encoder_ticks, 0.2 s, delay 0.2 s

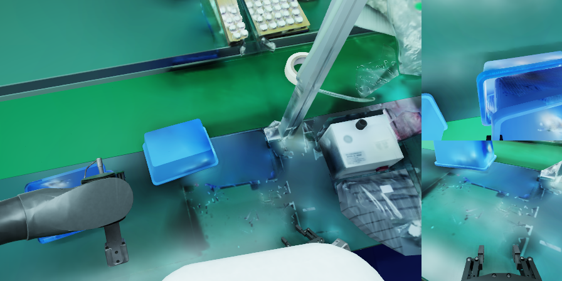R joints -71 25 2 -117 9 -22 7, 179 -207 20, 83 37 -41, 41 -91 0, 44. L joints -107 46 133 -122 39 3 -67, 407 227 114, 48 22 -85, -10 97 20, 9. Camera 107 28 833, 43 -10 -90, -22 -97 0
1237,2334,2069,719,2155,1799,2133,44,825,2570,3564,658,2495,2078,1284,9

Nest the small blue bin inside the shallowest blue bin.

1237,2334,2069,719,2155,1799,2133,44,842,2563,3569,669,2507,2087,1292,0
